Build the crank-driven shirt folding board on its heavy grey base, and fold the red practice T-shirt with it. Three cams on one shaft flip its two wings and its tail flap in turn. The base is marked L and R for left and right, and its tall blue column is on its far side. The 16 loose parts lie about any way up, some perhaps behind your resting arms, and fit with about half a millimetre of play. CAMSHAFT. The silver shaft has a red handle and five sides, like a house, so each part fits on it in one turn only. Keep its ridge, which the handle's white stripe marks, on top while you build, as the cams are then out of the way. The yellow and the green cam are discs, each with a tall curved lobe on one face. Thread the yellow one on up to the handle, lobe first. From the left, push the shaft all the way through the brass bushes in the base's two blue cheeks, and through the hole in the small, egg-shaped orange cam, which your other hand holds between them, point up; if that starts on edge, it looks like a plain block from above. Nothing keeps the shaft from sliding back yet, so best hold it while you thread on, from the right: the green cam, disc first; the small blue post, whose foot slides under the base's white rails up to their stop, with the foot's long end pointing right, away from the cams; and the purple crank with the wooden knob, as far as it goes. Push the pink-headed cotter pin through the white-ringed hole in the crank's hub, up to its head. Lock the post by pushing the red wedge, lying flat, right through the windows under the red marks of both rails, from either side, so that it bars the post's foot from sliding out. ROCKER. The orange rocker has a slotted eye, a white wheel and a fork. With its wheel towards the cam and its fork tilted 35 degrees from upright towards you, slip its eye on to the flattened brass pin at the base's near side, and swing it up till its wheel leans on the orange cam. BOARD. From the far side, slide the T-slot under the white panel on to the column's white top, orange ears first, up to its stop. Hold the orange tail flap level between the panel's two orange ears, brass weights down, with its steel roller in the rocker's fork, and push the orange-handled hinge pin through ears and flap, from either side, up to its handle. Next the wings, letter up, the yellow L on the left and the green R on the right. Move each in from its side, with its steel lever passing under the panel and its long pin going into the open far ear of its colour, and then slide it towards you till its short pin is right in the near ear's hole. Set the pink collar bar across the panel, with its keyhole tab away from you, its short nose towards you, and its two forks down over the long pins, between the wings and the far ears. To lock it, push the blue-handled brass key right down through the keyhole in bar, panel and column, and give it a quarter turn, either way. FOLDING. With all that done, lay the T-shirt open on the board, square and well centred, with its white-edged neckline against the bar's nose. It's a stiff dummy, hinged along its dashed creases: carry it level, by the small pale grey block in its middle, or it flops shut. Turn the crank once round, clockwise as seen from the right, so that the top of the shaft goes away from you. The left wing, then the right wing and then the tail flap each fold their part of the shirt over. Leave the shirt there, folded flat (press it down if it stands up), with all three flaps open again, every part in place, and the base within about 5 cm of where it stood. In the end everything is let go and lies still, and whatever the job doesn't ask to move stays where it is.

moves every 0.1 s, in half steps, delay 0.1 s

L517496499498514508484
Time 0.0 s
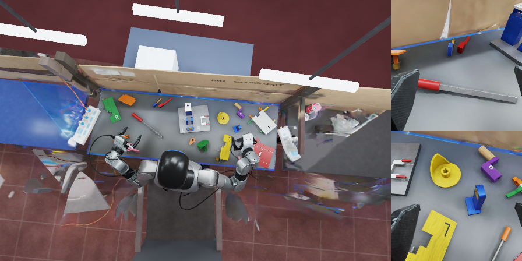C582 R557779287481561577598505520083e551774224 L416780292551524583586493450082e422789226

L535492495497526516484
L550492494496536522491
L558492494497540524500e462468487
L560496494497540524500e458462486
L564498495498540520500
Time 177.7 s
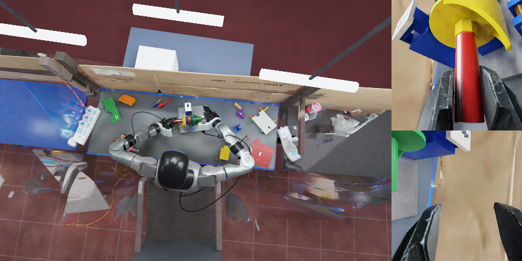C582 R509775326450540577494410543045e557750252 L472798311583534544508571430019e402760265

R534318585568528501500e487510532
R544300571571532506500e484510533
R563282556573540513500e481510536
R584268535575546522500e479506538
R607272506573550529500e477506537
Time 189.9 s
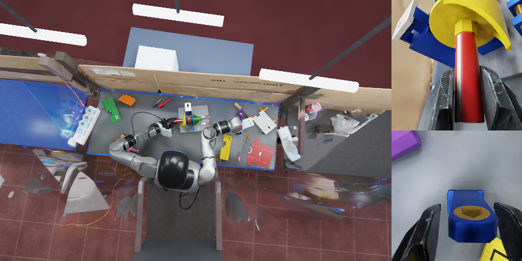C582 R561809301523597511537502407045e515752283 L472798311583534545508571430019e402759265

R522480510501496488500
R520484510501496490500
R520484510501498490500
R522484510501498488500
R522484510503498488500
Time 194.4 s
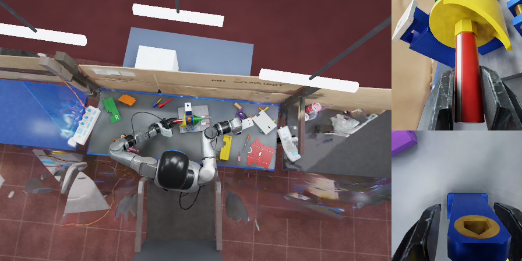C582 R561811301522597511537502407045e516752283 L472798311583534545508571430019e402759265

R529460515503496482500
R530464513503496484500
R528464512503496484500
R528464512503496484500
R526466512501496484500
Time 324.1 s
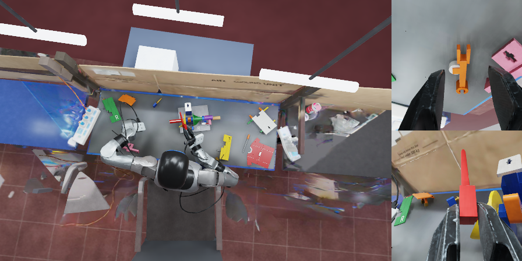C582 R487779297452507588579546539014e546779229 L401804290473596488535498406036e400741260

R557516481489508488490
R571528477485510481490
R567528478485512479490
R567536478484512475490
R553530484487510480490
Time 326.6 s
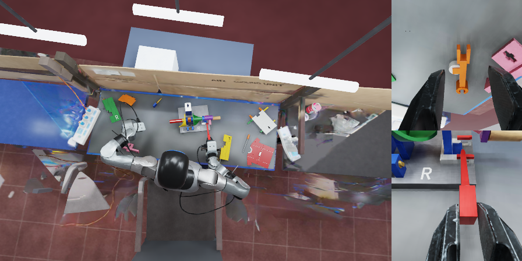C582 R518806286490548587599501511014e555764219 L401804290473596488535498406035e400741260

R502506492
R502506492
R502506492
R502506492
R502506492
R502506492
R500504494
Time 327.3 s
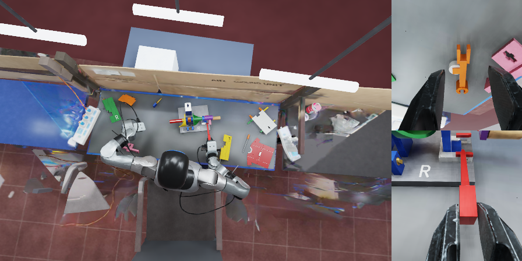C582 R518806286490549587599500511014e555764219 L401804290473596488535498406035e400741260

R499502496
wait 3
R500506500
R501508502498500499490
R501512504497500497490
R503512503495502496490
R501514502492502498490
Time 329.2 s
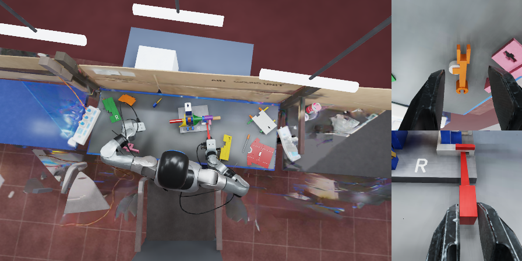C582 R518809288492553584599499510014e554766221 L401804290473596488535498406035e400741260

R501496519
R501498517502500499490
R501498517
R501498519
R500498521
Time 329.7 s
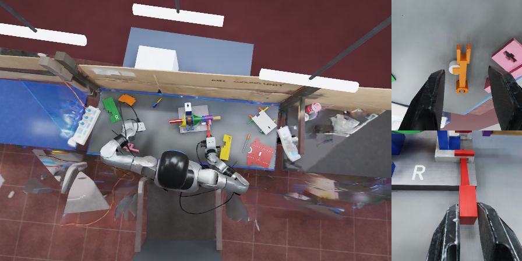C582 R518809291492553585599498510014e554768224 L401804290473596488535498406035e400741260

R500498521
R500498521
R500498521504500501490
R500498521
R500498521
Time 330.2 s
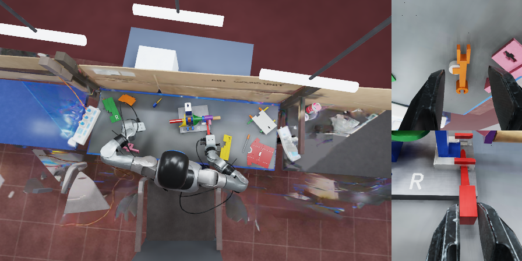C582 R518809294492552585599498510014e554769226 L401804290473596488535498406035e400741260

R500498521
R500496521
R500496521
R501496519
R501496517
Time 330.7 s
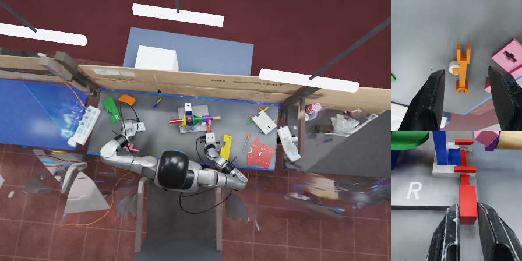C582 R517809297492552585599498511014e553771228 L401804290473596488535498406035e400741260

R502496515
R502496513
R501496513
R501496513
R501496517
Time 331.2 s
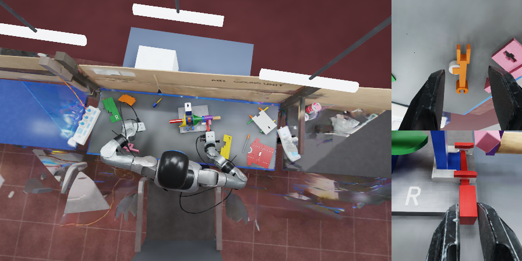C582 R517809299492552585599498511014e553771229 L401804290473596488535498406035e400741260

R500496521
R500496523
R500496523
R500496523
R501496519
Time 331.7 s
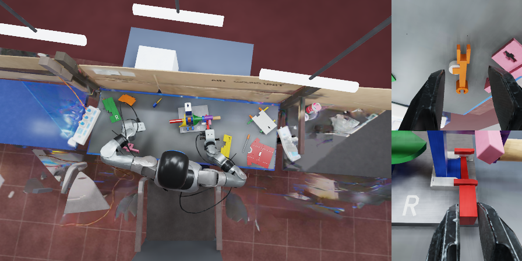C582 R517809302492552585599498511014e552772231 L401804290473596488535498406035e400741260

R501496517
R502496515
R502494515504500501490
R502494513
R502490515506502500490
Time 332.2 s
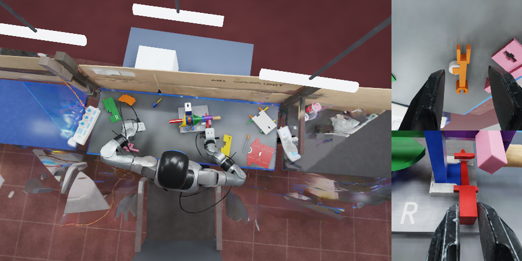C582 R517809303492552585599498511014e552773233 L401804290473596488535498406035e400741260

R500500500500500500490
hold
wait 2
L492520498
L487540496501498498500
L487548494
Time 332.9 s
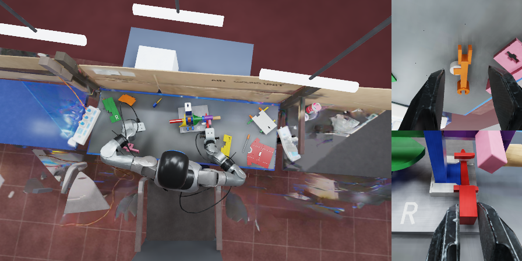C582 R517809303492552585599499510014e552773233 L400807290473596489534499406035e400741260

L490542497
R501498502502500501517 L492534498
R503496505502500499517 L493528496
R505488491502502499513 L495520496
R507482481 L499514498
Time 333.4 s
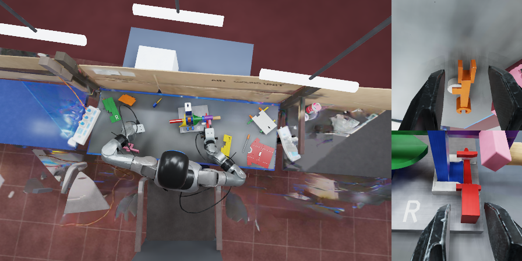C582 R516810303491552585599499512029e552772232 L398814289474596489535499406035e400744261

R505480483 L501510498
R503478488 L501506496500500500464
R505478491 L501504496500500500464
R505480489 L501502496498500499478
R504482493 L501502496498498499485
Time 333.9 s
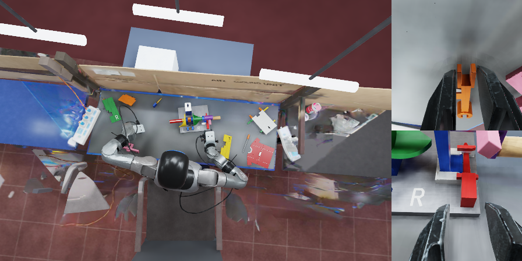C582 R517807298491553584599499512029e554770229 L398815289473596490535500406015e400744261

R504484495 L501502496498498499485
R505486497 L501502496499500498485
R505486497 L501502496
R506486495
R506486495
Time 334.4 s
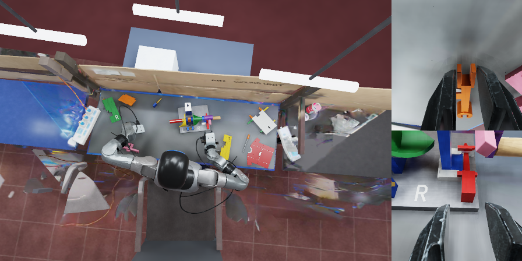C582 R517806295491553584599499512029e555768228 L398815289474596490535499406015e400744261

R504488499
R503490503
R505494506
R505494506
R505494506
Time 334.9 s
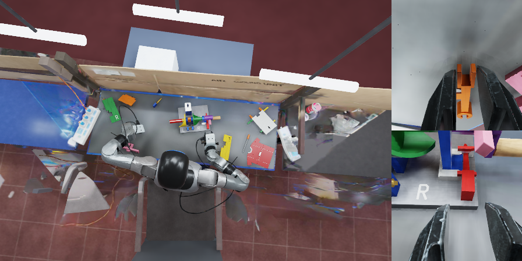C582 R517805295491552585599499511029e555768227 L398815289474596490535499406015e400744261

R505494506
R505494506
R505494506
R503494505
R503494505
R503496503
R501496502
R501496504
R501496502
R501496502
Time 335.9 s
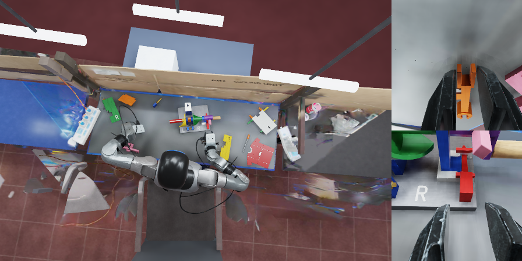C582 R517804295491552585599498511029e555768227 L398815289474596490535499406015e399744261

R501496502
R501498502
R501498502
R501498502
R501498502
R501496502
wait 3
L500478500
L500456500
L509450505502514492490
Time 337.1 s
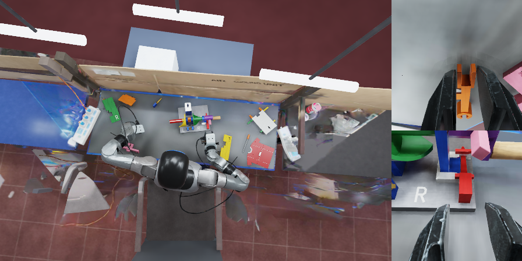C582 R517804295492551585599498511029e555768227 L397812288475596487536497407015e400742259

L519458514506530485490
L531466515505542476490
L542468512503544474490
L545468509502542471490
L548468508502542471490
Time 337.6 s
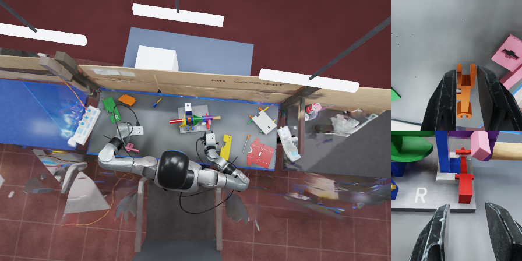C582 R517804295492551586599498511029e555768227 L402804288487599493512495401015e400734253

L551466504500542471490
L550464500501540473490
L555464497500538471490
L560466494498538470490
L565464492497536468490
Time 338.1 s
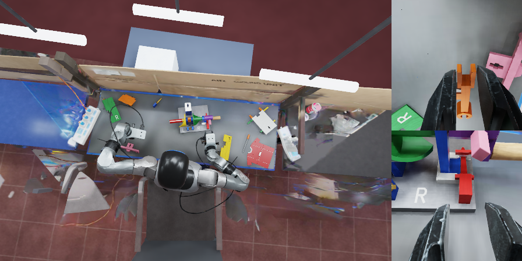C582 R517804295492551586599498511029e555768227 L413798287507599492481493402015e401731249

L567462490497536468490
L572462488497534468490
L577462485495532467490
L584464483493530465490
L587464481493528465490
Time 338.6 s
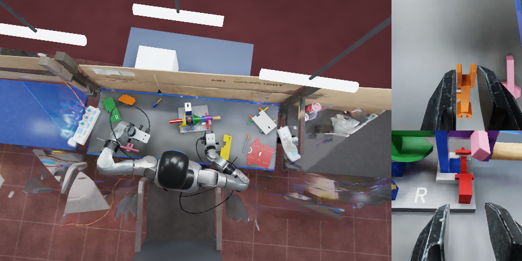C582 R517804295492551586599498511029e555768227 L428791283527595483457496410015e401731249

L564472487495520474490
L565474485496516476490
L571472483495516474490
L573472484496516472490
L576472482496512472490
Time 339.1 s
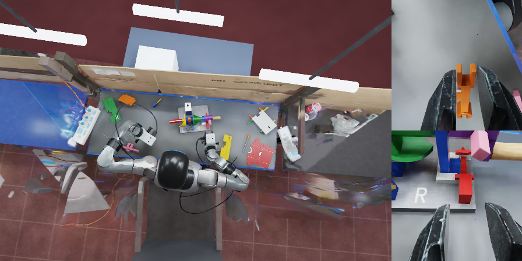C582 R517804295492551586599498511029e555768227 L443786279542587473445501417015e400733252

L580472481496508472490
L585472481496508470490
L587474481497504468490
L586476483497502468490
L586476483497500468490
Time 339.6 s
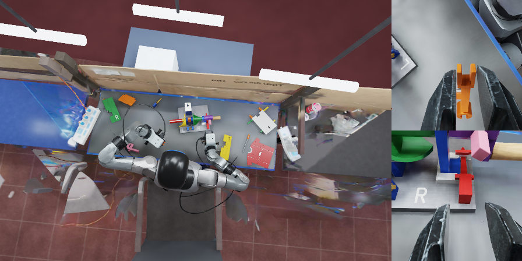C582 R517804295492551586599498511029e555768227 L462781275560573468443512419015e400737258

L587480486499494468490
L587482488501488467490
L574486488502490471490
L573490492504486470490
L576494497507480467490
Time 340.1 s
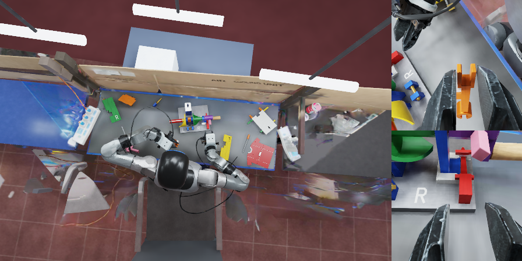C582 R517804295492551586599498511029e555768227 L478778273576559473453523415015e401742264

L570500502510474465490
L562504509516472467490
L549508518519472470490
L543510523523472471490
L529514531526472474490
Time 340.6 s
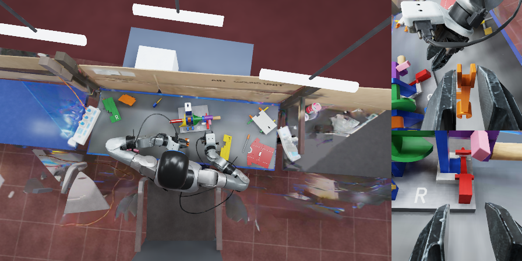C582 R517804295492551586599498511029e555768227 L491781276592539497480538410015e403750269

L520514531525474478490
L512510524521482483490
L509504519519488485490
L504502516516490488490
L505498512513494489490
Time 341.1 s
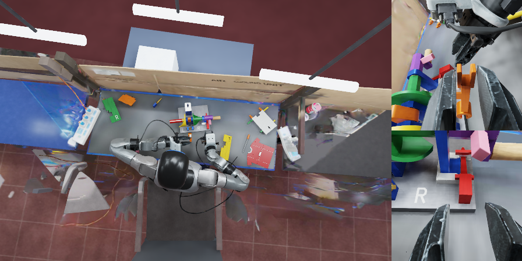C582 R517804295492551586599498511029e555768227 L492785282594528517500551414015e404758269

L506496508511496491490
L507494506509498490490
L505494504509498492490
L505494504509498492490
L506494502509498492490
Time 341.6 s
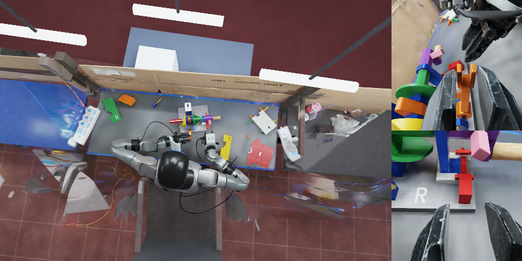C582 R517804295492551586599498511029e555768227 L492787285594524523506555417015e404761268

L506492500507498491490
L507490498506500493490
L506488495506502495490
L506488493503504497490
L506488493
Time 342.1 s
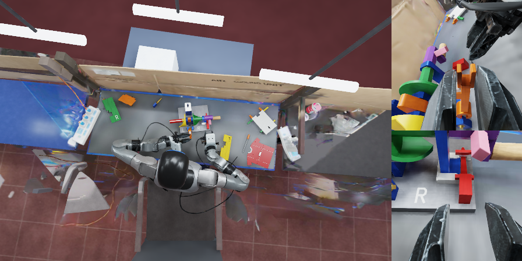C582 R517804295492551586599498511029e555768227 L492788286594522525509556418015e404762268

L506488493
L506486493
L506486493504504495490
L506486493503504497490
L506486493
L506488493
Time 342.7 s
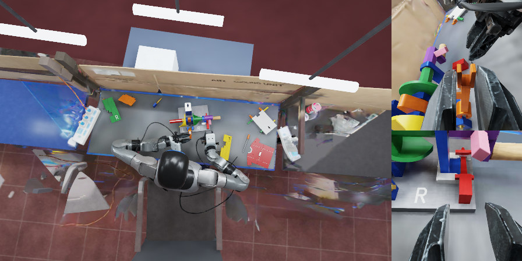C582 R517804295492551586599498511029e555768227 L492788286594522525509556418015e404762268

L509486492
L509486492
L509486492504504495490
L509486492502504494490
L507486491502504494490
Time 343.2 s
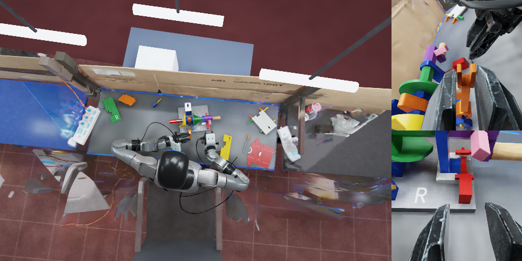C582 R517804295492551586599498511029e555768227 L492788286594522525508557418015e404762268

L506486493
L507486491
L506488493
L506488493
L506488493
L506488493
L506488493
L506488493
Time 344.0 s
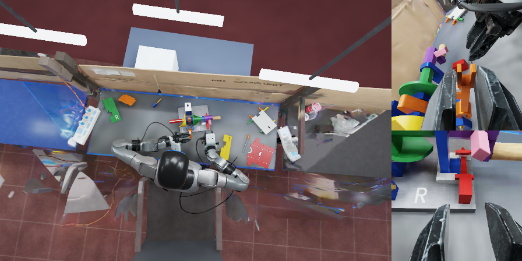C582 R517804295492551586599498511029e555768227 L492787285594522525509556418015e404762268

L506490495
L502494499
L502496499
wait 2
L502498501504500501490
L501500502506502502490
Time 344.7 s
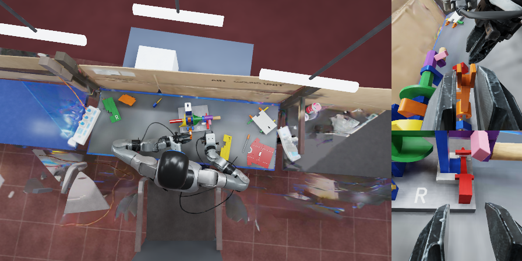C582 R517804295492551586599498511029e555768227 L493786285595521524508557418015e404762268

hold
hold
hold
hold
hold
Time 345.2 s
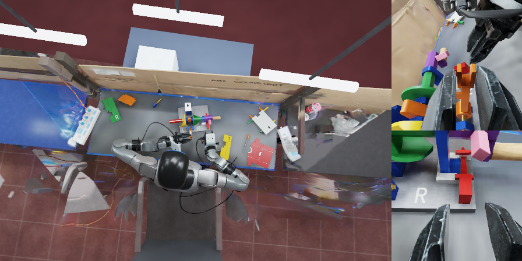C582 R517804295492551586599498511029e555768227 L493786285595521524507558419015e405762268

hold
L499504502
L498506506
L498508506
L498508506
L499506504
L499506504
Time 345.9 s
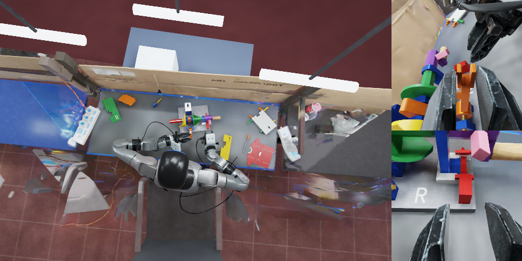C582 R517804295492551586599498511029e555768227 L493788286595521524507559419015e405762269

L499506502
L499506502
L499506504
L499508504
L499508504
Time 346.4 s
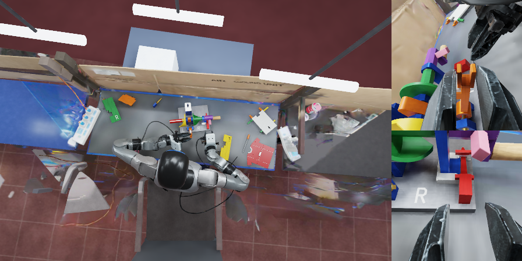C582 R517804295492551586599498511029e555768227 L493789287595520524507559420015e405763269

L499506502
L499506504
L499508504
L498510506
L498514508
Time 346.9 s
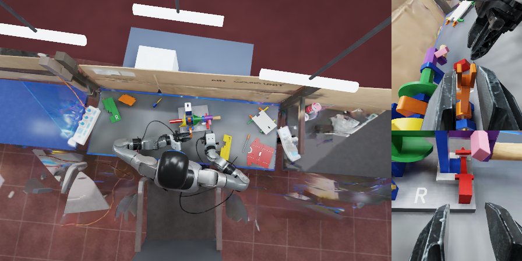C582 R517804295492551586599498511029e555768227 L493789287595519523507559419015e405763269

L497516512
L496518513
L494514513
L495512511
L495510509
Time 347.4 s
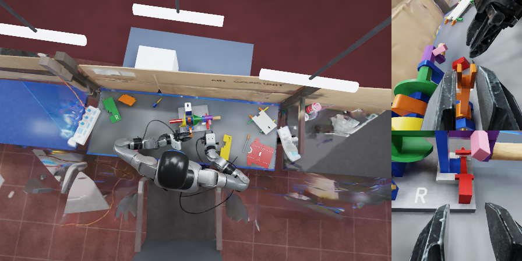C582 R517804295492551586599498511029e555768227 L493791288596520522507558419015e406764269

L495508509
L493510509501494504490
L493512510500494506490
L492512512500494506490
L490514514498494506490
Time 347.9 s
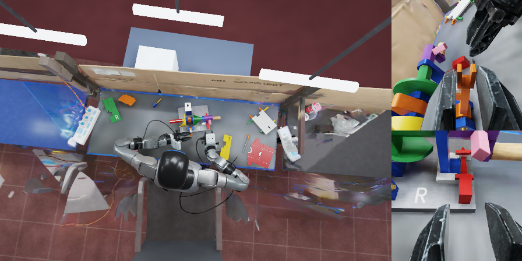C582 R517804295492551586599498511029e555768227 L493791288595520522507559419015e406765269

L487516515498492508490
L490516514500492506490
L490516514500492506490
L490512512500494506490
L491508508499496504490
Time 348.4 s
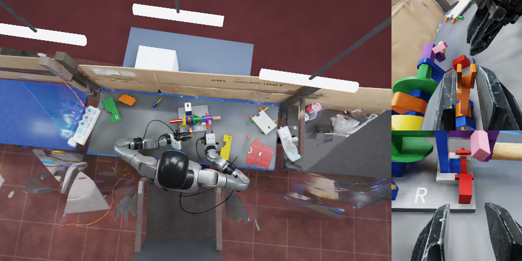C582 R517804295492551586599498511029e555768227 L493792289595520523507559419015e406765269

L494504505
L494504505499498502490
L494504505
L494504505
L494504507
L494504505
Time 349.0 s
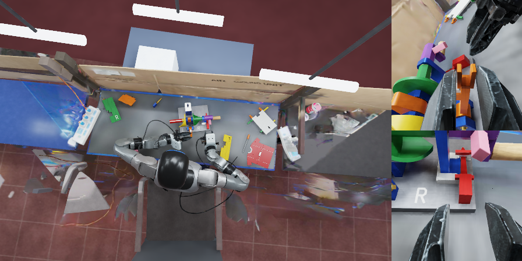C582 R517804295492551586599498511029e555768227 L493792289595520523507559419015e406765269

L494504505
L494504505
L494504507
L494504507
L496504505
L496504505
L496504505
L496504505
L496504505
L496504505
L496504505
L496504505
L496504505
L496502505
L496502505
L497504503
L497504503
L497504503
L497502503
L497502503
L497504503
L498504506
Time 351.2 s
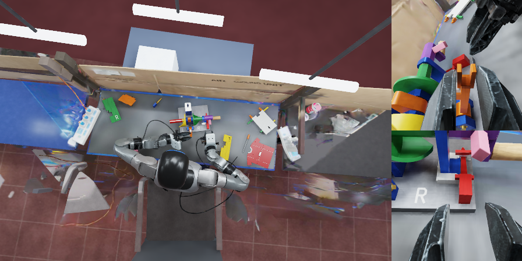C582 R517804295492551586599498511029e555768227 L493792289595520523507559419015e406765269

L498504506499496504490
L498508508
L498510508499496504490
L498510508
L496512505501496504490
L494512505501496504490
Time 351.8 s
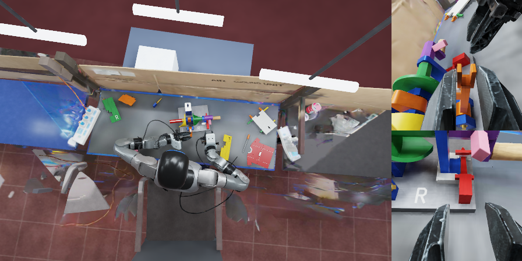C582 R517804295492551586599498511029e555768227 L493792289595521524507558419015e406765269

L493512504501496504490
L492512506
L490512507500498506490
L491514508500496506490
L491516508500496508490
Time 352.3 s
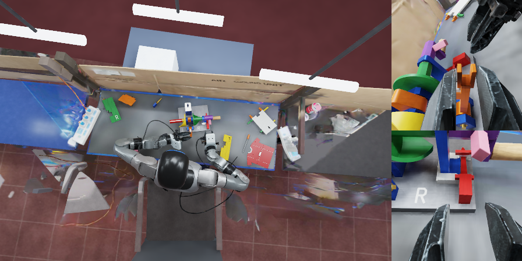C582 R517804295492551586599498511029e555768227 L492792289595521524508558419015e406765269

L493514509500496506490
L493514509500496506490
L493514509500496506490
L493514509500496506490
L493514509500496506490
L493514509500496506490
L493514509500496506490
L493514509500496506490
L497500510487498501490
L501486511474500495490
L501482519462500493490
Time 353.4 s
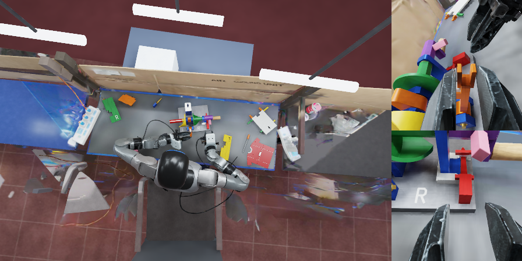C582 R517804295492551586599498511029e555768227 L492792290595522523508554416015e406764270

L499484527456500494490
L499486527456502494490
L498488529456500494490
L498492520467496505514
L500494515476494518506
